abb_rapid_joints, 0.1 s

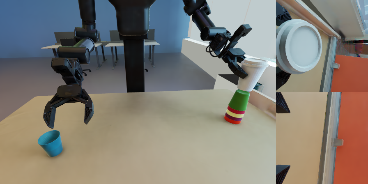R joints 10 -9 3 -99 -4 26 6, 484 -226 172, 81 12 -57, 15 -99 2, 103. L joints 58 33 25 -112 47 -3 5, 279 522 256, 84 22 -50, 25 -97 0, 78. Camera 806 -2 466, -89 2 -45, 3 100 -3
T_ROB_R: MoveAbsJ [9.7,-8.6,3.0,-98.9,-3.6,26.5,6.3], vmax, fine, tool0;
T_ROB_R: g_MoveTo 103.0;
T_ROB_L: MoveAbsJ [57.8,32.7,24.5,-111.6,47.1,-3.0,5.5], vmax, fine, tool0;
T_ROB_L: g_MoveTo 78.1;

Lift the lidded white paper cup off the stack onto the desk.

T_ROB_L: MoveAbsJ [59.2,32.6,25.6,-113.1,47.6,-2.6,5.7], vmax, fine, tool0;
T_ROB_L: g_MoveTo 67.4;
